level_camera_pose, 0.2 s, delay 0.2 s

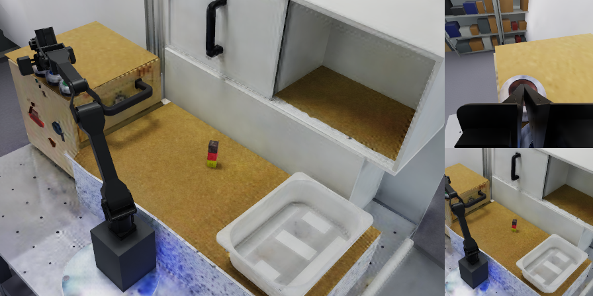R -582 921 1514, -47 49 73, 84 0 54, 0. Camera 1184, 4 65 76, 100 -6 0
R355730628453549573584500554000

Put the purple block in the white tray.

R356725626453549573584500554042
